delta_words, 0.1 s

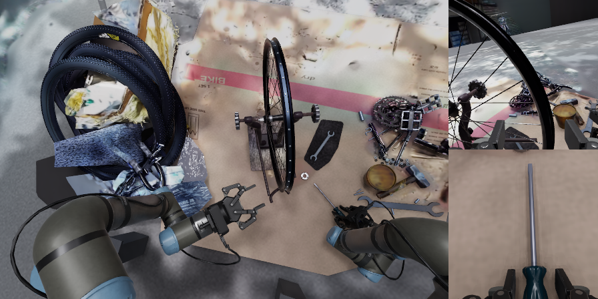R 390 1203 -36, -37 84 41, 81 7 59, 43. L 7 761 23, 88 19 43, 41 14 -90, 62. Camera 1227, -13 97 23, 99 13 0

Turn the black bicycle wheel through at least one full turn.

R up 4 near 1 open 17 L right 0 tipaway 0 open 1
